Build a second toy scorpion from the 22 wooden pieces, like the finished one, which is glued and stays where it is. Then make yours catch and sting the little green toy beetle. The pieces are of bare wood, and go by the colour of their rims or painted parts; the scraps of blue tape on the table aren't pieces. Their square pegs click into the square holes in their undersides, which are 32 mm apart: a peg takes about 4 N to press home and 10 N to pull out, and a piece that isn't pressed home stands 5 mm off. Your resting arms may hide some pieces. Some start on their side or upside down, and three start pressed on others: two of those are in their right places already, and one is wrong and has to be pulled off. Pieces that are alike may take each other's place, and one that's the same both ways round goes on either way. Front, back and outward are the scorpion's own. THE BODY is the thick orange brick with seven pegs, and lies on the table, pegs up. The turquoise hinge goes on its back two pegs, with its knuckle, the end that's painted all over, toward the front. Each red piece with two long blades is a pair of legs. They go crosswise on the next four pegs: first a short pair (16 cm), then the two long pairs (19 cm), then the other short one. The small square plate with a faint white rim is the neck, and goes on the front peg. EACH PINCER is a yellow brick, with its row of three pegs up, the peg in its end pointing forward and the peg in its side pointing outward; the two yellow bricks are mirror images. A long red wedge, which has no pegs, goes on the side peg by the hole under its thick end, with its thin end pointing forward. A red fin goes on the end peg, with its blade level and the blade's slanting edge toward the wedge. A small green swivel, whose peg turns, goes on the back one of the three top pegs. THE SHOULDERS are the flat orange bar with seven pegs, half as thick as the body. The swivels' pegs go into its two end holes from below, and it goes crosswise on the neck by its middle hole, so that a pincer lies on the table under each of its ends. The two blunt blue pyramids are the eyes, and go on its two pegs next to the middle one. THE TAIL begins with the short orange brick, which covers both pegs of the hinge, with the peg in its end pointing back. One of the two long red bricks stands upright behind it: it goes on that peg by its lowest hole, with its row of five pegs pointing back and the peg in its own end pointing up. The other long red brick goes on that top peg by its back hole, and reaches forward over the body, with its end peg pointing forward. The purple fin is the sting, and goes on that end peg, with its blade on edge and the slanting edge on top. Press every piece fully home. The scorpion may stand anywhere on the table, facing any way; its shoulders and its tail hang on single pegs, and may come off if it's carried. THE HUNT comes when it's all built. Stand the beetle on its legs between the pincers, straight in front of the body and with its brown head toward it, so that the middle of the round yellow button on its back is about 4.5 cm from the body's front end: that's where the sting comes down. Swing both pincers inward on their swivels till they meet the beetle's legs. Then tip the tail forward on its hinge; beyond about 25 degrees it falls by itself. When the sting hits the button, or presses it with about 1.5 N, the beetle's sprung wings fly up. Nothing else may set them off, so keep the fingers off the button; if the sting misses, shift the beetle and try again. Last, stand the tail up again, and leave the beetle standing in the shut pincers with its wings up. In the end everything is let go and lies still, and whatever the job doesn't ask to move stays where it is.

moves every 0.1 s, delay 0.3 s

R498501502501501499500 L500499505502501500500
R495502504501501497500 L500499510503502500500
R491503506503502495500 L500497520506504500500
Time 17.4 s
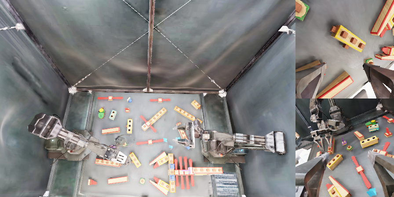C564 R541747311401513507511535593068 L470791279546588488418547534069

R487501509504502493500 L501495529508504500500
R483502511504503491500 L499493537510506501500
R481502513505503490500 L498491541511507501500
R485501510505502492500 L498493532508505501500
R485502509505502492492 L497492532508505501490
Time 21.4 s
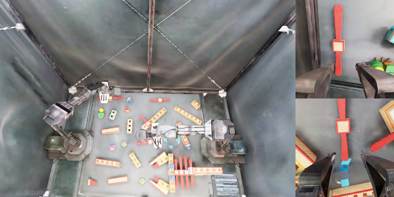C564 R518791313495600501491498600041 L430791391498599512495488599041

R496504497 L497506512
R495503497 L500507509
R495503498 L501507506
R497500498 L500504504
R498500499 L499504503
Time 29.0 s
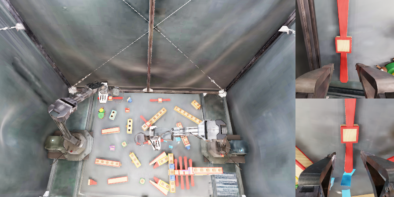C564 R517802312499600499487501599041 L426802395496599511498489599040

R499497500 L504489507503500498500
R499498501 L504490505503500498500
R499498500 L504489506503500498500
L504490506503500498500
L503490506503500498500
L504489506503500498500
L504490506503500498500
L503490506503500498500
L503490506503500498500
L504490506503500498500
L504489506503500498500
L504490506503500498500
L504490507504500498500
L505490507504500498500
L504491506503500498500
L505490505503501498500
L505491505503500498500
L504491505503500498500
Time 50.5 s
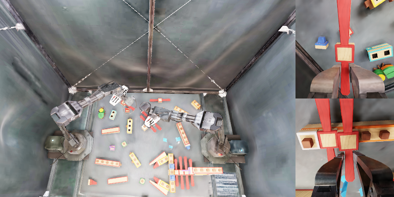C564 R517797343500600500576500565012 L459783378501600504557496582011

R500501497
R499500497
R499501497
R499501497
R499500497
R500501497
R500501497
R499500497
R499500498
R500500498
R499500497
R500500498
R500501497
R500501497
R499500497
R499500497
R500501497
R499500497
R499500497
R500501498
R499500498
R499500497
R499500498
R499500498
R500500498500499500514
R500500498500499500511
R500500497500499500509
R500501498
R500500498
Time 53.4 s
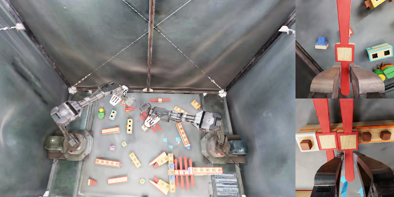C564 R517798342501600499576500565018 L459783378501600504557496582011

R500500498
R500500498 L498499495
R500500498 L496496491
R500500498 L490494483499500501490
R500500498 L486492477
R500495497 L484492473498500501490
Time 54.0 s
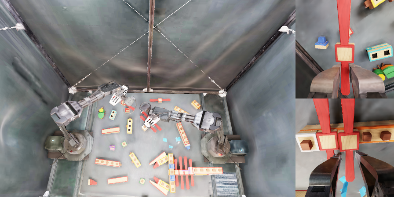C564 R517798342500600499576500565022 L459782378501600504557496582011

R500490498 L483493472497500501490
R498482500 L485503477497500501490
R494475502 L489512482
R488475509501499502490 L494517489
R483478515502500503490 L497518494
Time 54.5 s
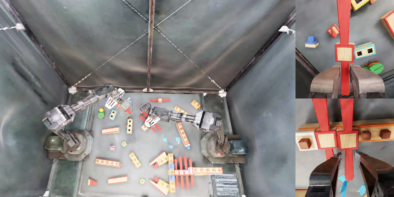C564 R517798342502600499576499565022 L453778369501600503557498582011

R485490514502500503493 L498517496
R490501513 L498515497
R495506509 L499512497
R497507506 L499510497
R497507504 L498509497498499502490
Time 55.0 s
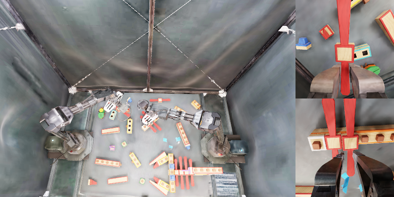C564 R513792345500600500576500565013 L451782366501600502557497582011

R498507503499499500500 L498508496
R500507502497499498500 L498507497
R502508502496500496500 L498507497
R503509502496501496500 L498507496
R503512502497500496500 L499507497
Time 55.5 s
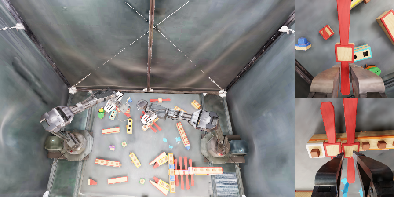C564 R512795346501600499576500565013 L451783366501600502557497582011

R503510502499500499500 L498508496
R503511502501500501500 L499507497
R504511502504500503500 L499507497
R504510502507500505500 L498507496
R504511501508500505500 L498507497
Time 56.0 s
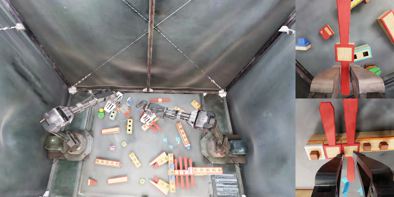C564 R511797346503600496576500565013 L451783366501600502557497582011

R505511501507500505500 L498507497
R505510501504499502500 L498507497
R505511502500500499500 L498507497
R504505501 L498507497
R503501502 L498507497
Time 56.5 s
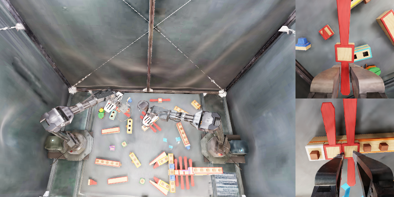C564 R511797346494600505576501565013 L451783366501600502557497582011

R502492503 L498507496
R500482503 L498507496
R499470496500498499500 L498505497
R499463488500496500500 L500504498
R498468489501497501500 L499505498
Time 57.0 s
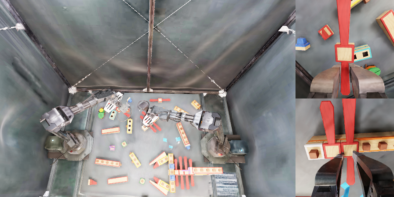C564 R512796346496600505576500565013 L451784366501600502556498583011

R501471480501495502500 L500504498
R506476470500493502500 L499504498
R509476465500492502500 L499504498
R514480462499492501500 L502503499
R516483460499491500500 L505503500499501501490
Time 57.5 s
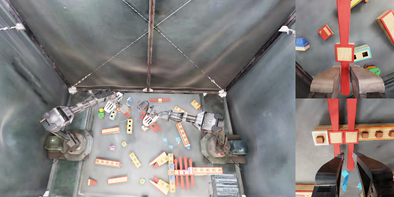C564 R513787342498600504574499568013 L451784366501600502556498583011

R517485464499492500500 L507502501
R519486464499491500500 L514498504500501501490
R521486464499491500500 L519496505500502501490
R518489471500493500500 L519497504
R520489470500492500500 L525495506500503500490
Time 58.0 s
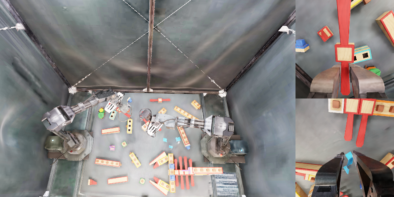C564 R519781326498600502566499575013 L452785366500600501557499582011

R524491469499492500500 L533494508500503500490
R519492477499494500500 L526495506
R516494481499495500500 L529495504500503500490
R517497481499495500500 L534496504
R518497481500494500500 L537495504500503500490
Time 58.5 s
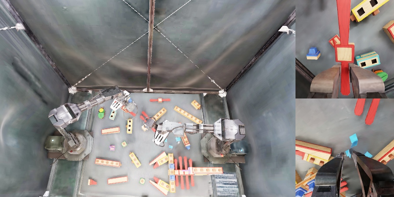C564 R527777313499600501557500582013 L462782368499600501560500580011

R516501481500494500500 L540495501500504500490
R515504483499495500500 L541495500500504500490
R514505487500496500500 L541495499500504499490
R510509490500497500500 L541496497500504499490
R506513493 L542497495500503499490
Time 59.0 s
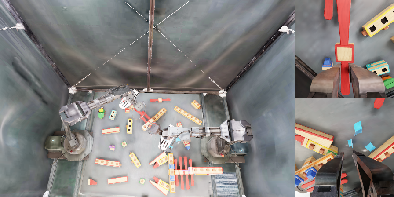C564 R534776306499600500551500586013 L477781370499600501563500578011

R504513495 L536497494500503499490
R504513498 L537497491501504500490
R503514498 L539498490501504500490
R502511498 L530497492
R502511498 L529498490500503499490
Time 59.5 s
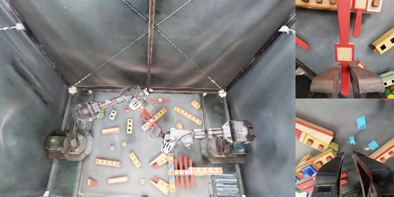C564 R537780303499600500549500587013 L493780368499600500567500574011

R502511498 L531499489500503499490
R502509498 L533502486501503499490
R502507498 L530505484501503499490
R503505498 L521502488
R503505498 L514505492
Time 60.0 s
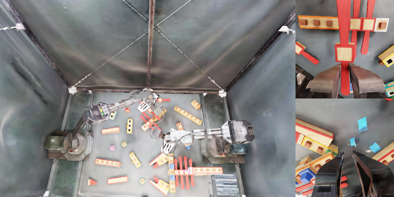C564 R537784303498600500549501587013 L507782364499600500571501571011

R502504499 L510509497
R502503499 L508508498500501498490
R502504499 L506507499
R502504498 L504507499
R502504499 L501509500
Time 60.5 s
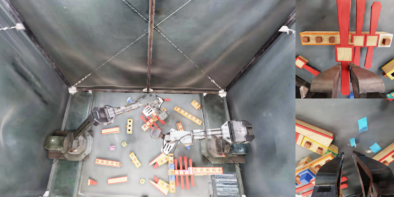C564 R537784303498600500549501587013 L514786359498600500572501569011

R502504499 L500507499
R502503498 L501506499
R502504499 L501507499
R502504499 L500508498
R502504498 L500505499
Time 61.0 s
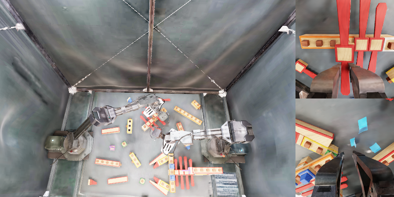C564 R537784303498600500549501587013 L515790359500600501572500569011

R502504498 L500505499
R502504499 L500503499
R502503499
R501502499
hold
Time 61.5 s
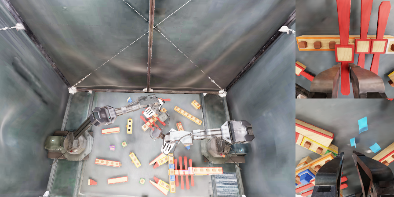C564 R537784303499600500549500587012 L515793359500600501572500569011

hold
hold
hold
hold
hold
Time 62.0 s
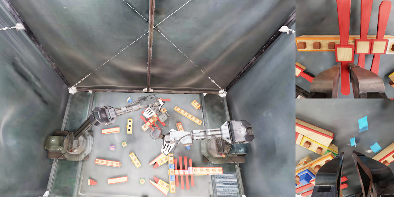C564 R537785302499600500549500587012 L515793359500600500573500569011

L500498501
hold
L500497501
L500497501
L500497501
L500497501
L500497501
L501497501
L500498501
L500497501
L501497501
L500497501
L500497501
L501497500
L501496500
L501497500
R500495501500499500500 L500497501
R500490501 L500497501
R498481502498499501500 L500497501
R495471503497499503500 L500497501
R493460507494499505500 L501497501
R492454512491499506500 L500497501
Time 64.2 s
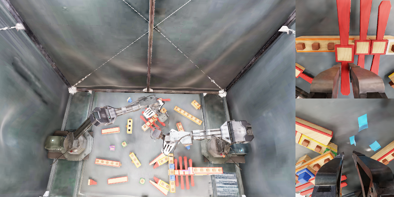C564 R538784302501600500548499588012 L515794358500600500573500568011

R491448517488497510500 L501497501
R490446519486496513500 L500497501
R490446521486495516500 L500497501
R491447522487494518500 L500497501
R492450522489493520500 L501497500
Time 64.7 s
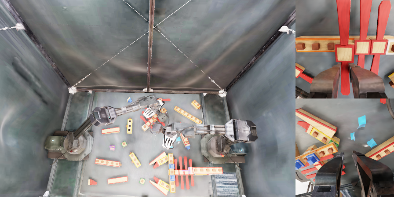C564 R536769306495599488543513590012 L515794358500600500573500568011

R492452522490493521500 L501497500
R493456523492494522500 L500497501
R495459524494494523500 L501497501
R496464526496496524500 L500497501
R497466527497497525500 L500497501
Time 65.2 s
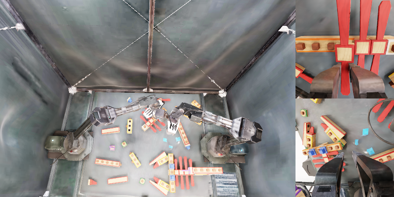C564 R533751315474591469526538589012 L515794358500600500573500568011

R497472530499499525500 L500497501
R499478532501501524500 L500496501
R500485536502505523500 L500497501
R502489538503507523500 L501496501
R504498540503509520500 L501497501
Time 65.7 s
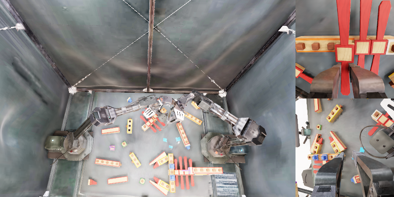C564 R532739328448577463505546589012 L515794358500600500573500568011

R506503540503511518500 L500497500
R506505532502510514500 L501497501
R506511528502510510500 L501497500
R507518527501510508500 L500497501
R508521525500510506500 L501497501
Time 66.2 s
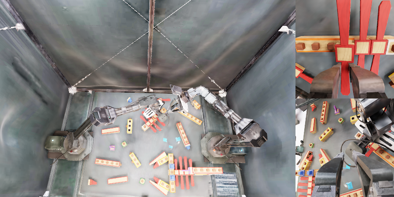C564 R534739345425561473501542591012 L515794358500600500573500568011

R509527523498510504500 L500497500
R509532519497509502500 L501497501
R507528514497508501500 L500497501
R507529511496507500500 L500497501
R508533508496507499500 L500497501
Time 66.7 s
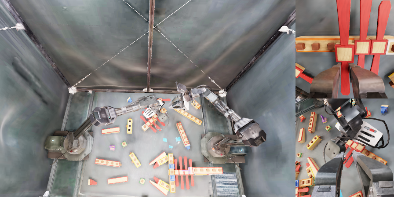C564 R537749355418555485510541591012 L515794358500600500573500568011

R507524506497505499500 L501497501
R507524503496505498500 L501497501
R507526501495505498500 L500497501
R508530499495505497500 L500497501
R508526499495504497500 L500496501
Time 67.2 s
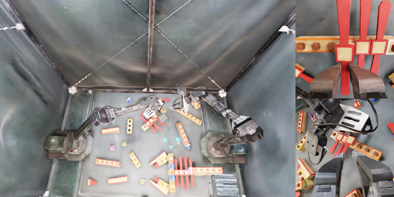C564 R541762358418556489519544588012 L515794358500600500573500568011

R506518500497503499500 L500497501
R503514500498502500500 L500497501
R503513501498502500500 L500497501
R503512501498502500500 L500497501
R502508501 L500497501
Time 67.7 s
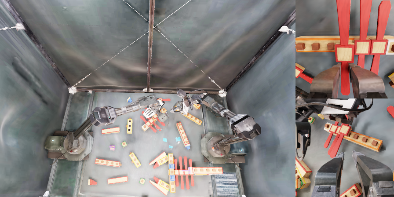C564 R543773357420560490525548584012 L515794358500600500573500568011

R501505502 L501496501
R501507502 L501497500
R501507502 L500497501
R501506501 L500497501
R501506502 L501497501
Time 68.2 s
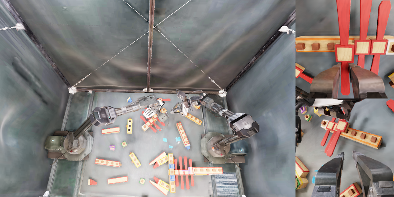C564 R544777357421560490526548584012 L515794358500600500573500568011

R501506502 L500497501
R501505501 L501497500
L500497501
L500497501
L500497501
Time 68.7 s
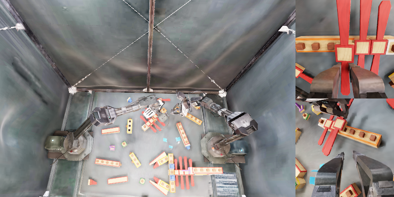C564 R544781357421560490526548583012 L515794358500600500573500568011

L500497501
R501499502 L500497501
L501497500
L500497501
L501497500
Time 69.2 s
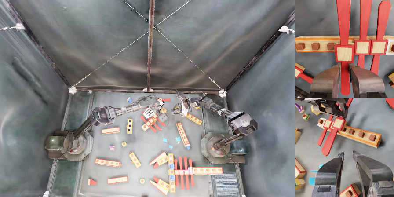C564 R544781357420560490527549583012 L515794358500600500573500568011

L500497500
L501497500
L501497500
L501497500
L501497501
L501497500
L501497501
L501497501
L501497500
L501496501
L501497500
L501497501
L501496501
L501497501
L501497500
L501497501
L501498500502500498490
L502498500504500496490
L502498500505500495490
L503497499506499494490
L501497500504499496490
L501498500502499498490
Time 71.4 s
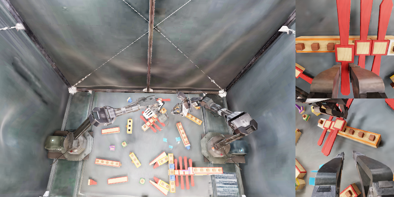C564 R544781357420559490526549583012 L515795358501600502573497568011

L500498501
L500498501
L500498501
L501497501
L500498501
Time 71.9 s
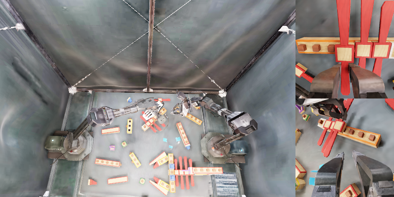C564 R544781357420560490526549583012 L516795358505600506573493568011

L500497501
L501496501
L501496501
L500497501
L500497501
L501496501
L500497502
L500496502
L501497501
L501496501
L500496502
L500498501
L500497501
L501496501
L500497501
L500496502
L501496501
L501496501
L501496501
L500497501
L500497501
L500497501
L501497501
L501496501
L501498501
L501500502
L501502502
L501502502
L499503501
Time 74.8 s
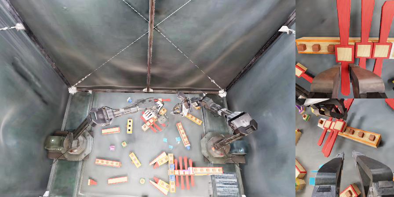C564 R544781357420560490526549583012 L516795358505600506573492568011

L499505501
L499504501
L500502501
hold
L499501501
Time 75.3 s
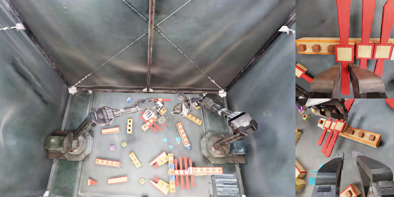C564 R544781357420560490526549583012 L516796358506600506573492568011

L499501501
L499501501
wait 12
L500502500
L500502499500500501490
L499504500
L499504499
L499504499
L500504499
L500504499
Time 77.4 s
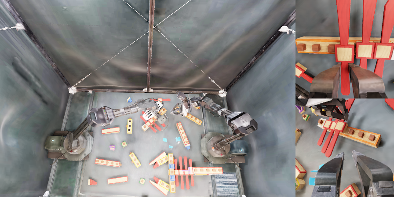C564 R544781357420560490526549583012 L515796358505600507572492569011

L500504499
L500504499
L500504498
L500504499
L500503499
L500504499
L500504499
L500503499
L500503499
L500503499
L500504499
L501503498
L500503499
L500502499
L500502499
L500502499
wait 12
L500499499500500501490
L499499498
L499499499
L499497499499500501490
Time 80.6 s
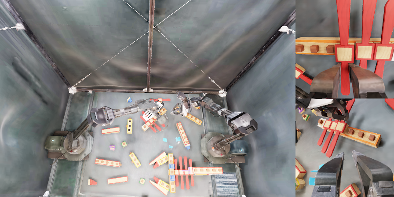C564 R544781357420560490526549583012 L515797358504600506573492568011

L499498500
hold
L501499500
L501498501
L502499501
